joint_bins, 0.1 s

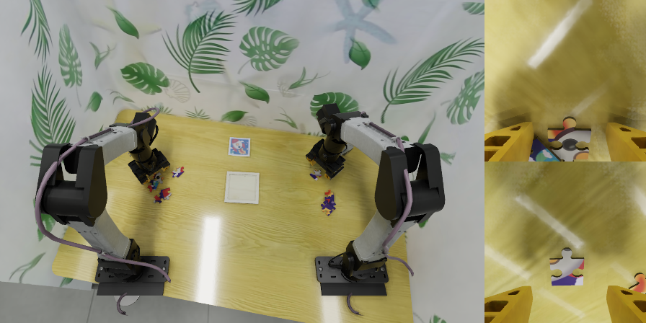R joints 10 103 68 -56 1 60, 308 -257 44, -2 -1 -100, -76 -64 2, 51. L joints -4 103 59 -46 0 -44, 300 294 12, 1 1 -100, 65 -76 0, 50. Camera -91 11 844, 47 -1 -88, 0 -100 1

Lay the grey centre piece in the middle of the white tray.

128 128 128 128 128 128 135 128 128 128 128 128 128 135
